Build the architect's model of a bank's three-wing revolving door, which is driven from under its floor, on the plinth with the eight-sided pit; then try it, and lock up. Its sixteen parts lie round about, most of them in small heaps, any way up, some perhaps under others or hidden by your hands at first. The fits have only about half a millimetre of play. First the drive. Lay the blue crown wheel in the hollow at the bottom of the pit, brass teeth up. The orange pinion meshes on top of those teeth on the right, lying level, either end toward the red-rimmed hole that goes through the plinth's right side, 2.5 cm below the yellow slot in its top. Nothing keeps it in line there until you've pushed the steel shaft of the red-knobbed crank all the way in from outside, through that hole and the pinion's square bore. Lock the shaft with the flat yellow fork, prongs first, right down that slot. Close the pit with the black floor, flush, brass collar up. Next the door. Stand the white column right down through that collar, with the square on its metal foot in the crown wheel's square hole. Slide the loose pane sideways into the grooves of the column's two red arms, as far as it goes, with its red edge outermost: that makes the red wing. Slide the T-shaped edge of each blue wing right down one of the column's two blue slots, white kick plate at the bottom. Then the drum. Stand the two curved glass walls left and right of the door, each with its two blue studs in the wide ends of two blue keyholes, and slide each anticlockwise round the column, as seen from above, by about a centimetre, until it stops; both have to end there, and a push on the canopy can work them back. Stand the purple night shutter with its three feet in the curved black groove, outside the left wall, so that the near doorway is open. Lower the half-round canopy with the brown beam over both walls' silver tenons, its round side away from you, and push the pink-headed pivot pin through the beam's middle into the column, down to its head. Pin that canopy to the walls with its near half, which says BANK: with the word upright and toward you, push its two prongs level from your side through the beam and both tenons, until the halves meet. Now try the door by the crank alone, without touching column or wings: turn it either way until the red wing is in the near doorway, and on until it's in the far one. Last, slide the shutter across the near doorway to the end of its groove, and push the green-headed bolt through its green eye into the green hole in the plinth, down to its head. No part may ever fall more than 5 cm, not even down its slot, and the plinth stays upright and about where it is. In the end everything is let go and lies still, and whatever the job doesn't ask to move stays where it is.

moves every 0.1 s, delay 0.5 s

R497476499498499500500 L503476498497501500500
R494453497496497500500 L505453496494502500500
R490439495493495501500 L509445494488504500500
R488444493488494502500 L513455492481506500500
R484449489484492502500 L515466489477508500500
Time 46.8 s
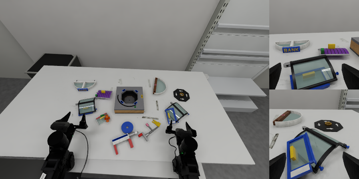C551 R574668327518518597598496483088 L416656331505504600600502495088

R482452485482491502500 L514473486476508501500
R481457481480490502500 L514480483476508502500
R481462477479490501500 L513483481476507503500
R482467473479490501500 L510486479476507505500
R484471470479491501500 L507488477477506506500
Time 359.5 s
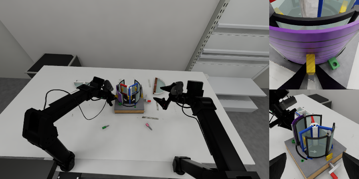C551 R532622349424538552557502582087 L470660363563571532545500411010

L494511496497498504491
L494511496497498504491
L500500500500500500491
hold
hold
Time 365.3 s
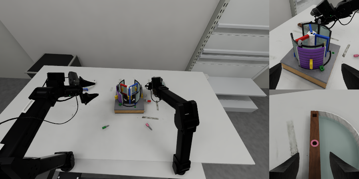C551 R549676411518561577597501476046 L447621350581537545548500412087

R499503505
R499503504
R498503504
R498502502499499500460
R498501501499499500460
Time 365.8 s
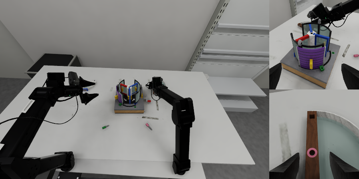C551 R551680416518561577597503475046 L447621350581537545548500412087

R498501499499498499470
R499502499499498499481
R499502499499499500481
R499502499499499500481
R499495499
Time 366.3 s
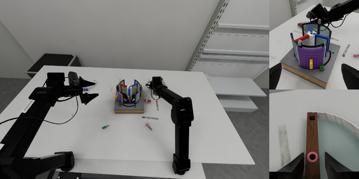C551 R551681417517561577597503475020 L447621350581537545548500412087

R499488499
R499474499
R499460500
R499466501
R499481501
R499495500
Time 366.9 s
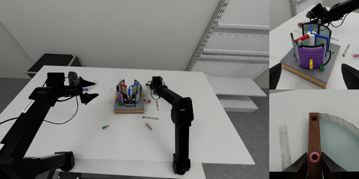C551 R550680417517563576597503476020 L447621350581537545548500412087

R499495500
R499494501
R499494501
R499494501
R499495501
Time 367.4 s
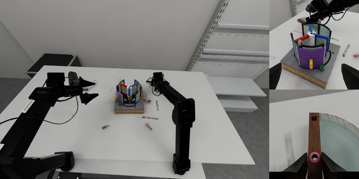C551 R551672417517563576597503476020 L447621350581537545548500412087

R500495501
R501496501
R501497501
hold
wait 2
R501487492500497500490 L503504501504503501460
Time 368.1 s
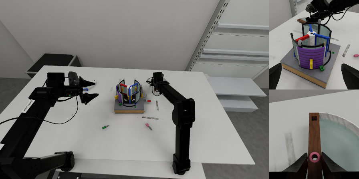C551 R550671417517562576597503476020 L447621350581537545548500412087

R502475483500494501490 L505507501508506502460
R501469478500491502490 L507508502511508502469
R500484484499493502490 L506504501508507501488
R499491480497492501490 L507504500509507501500
R500490473496490501490 L508506500511508501500
R501481470497489501490 L509507500512509502500
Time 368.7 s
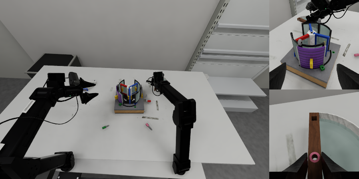C551 R550665415514561578598504479020 L448623350582537544546504412054

R500486481499492501490 L507503500509507501500
R498493477497491501490 L507504499509507501500
R498496469495488501490 L507506498511508501500
R499490463495486501490 L508508498512509502500
R498493475497490501490 L507504499509507501500
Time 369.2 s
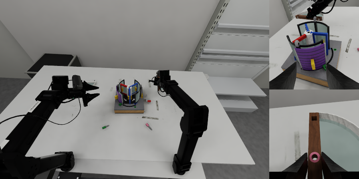C551 R551653405503561579599506492020 L450627351585533541537518409043

R497500473496489501490 L507505498509507501500
R496504466494487501490 L508507497511508501500
R497500462494486501490 L509509496512509501500
R496502461495484501490 L510508496514510501500
R495508459493483501490 L510509495515510501500
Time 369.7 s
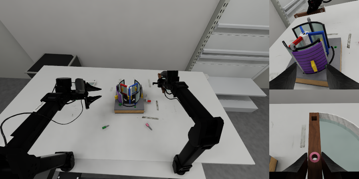C551 R552645393492562578600506505020 L452631351588530537528531409043

R494510464493485501490 L509508495513509501500
R493512464493485502490 L510508495514509501500
R493515461492483503490 L511510493515510501500
R494513467492485503490 L509508494513508500500
R492514467492485505490 L509508493514509500500
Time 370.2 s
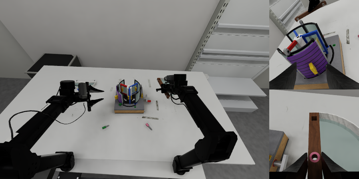C551 R552645377477567570597507525020 L455636349591526531516548414043

R491517463491484506490 L511510491516510500500
R492514470492487506490 L510509492512508500500
R490512470491486507490 L511509491513508500500
R489513465490484510490 L514511489516510500500
R483511462489482512490 L525513490516509500500
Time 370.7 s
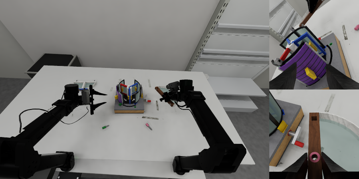C551 R551649362463573558590512543020 L459641347594522525506565424043

R478506465491483514490 L533511493514508499500
R481501476494487512490 L525506498510504499500
R476496479494487512490 L511501501504501500500
R468492478493485514490 L503499501
R459486479493484515490
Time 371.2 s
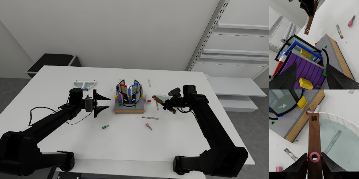C551 R548655348446575539577526558020 L466648343597517516496580440043

R458483483493485514490 L501502499
R462483486494487512490 L501502499
R462484486494488510490 L501502499
R461483487494489509490
R459483487494489509490
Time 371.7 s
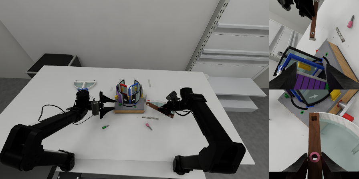C551 R537654340429568520559540570020 L472649343598515514494585448043

R473488489494493507490
R473489488493493506490
R468487487493492505490
R462486484493491506490
R473489487493494505490
